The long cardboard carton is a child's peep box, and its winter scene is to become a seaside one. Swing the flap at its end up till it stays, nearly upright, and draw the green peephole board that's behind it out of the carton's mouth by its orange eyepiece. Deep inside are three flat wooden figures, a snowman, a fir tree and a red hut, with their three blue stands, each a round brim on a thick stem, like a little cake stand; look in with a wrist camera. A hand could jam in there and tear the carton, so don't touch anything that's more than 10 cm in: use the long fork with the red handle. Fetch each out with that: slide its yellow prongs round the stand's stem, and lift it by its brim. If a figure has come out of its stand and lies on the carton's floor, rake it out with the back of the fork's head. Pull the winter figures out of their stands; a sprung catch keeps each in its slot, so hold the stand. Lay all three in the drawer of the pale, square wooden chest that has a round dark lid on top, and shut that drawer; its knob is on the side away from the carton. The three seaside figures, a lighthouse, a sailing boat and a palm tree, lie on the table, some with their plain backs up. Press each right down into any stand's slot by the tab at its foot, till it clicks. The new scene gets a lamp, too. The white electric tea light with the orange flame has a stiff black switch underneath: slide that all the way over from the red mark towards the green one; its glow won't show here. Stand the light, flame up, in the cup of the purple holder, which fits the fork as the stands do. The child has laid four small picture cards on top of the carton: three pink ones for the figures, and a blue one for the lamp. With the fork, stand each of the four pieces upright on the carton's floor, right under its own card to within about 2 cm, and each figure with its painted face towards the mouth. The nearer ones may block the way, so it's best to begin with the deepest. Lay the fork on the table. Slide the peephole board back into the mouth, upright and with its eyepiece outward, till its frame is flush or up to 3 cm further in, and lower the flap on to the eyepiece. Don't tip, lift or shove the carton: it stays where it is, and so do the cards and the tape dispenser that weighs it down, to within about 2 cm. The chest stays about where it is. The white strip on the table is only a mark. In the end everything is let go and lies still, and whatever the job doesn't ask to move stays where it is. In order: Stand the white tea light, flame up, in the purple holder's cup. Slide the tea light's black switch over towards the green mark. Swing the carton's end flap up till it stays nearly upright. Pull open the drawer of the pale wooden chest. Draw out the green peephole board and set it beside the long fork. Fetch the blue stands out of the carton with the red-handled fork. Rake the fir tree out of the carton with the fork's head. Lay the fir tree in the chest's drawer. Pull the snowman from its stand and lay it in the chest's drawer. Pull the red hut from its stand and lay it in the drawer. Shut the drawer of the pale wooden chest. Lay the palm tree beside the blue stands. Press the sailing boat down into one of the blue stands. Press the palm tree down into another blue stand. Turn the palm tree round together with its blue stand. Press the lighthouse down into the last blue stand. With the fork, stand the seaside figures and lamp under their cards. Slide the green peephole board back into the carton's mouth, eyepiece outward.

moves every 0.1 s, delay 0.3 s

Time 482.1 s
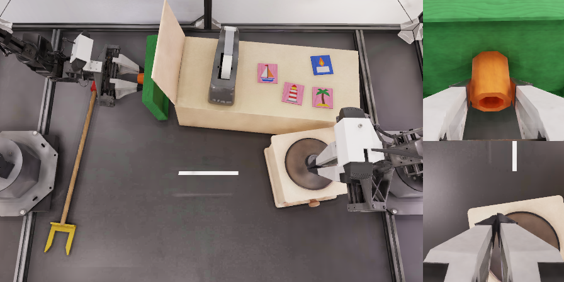C572 R544638284444583502500498600000 L462684351598520497497500400032

L505496504
L503495504
L502495504
L502494504
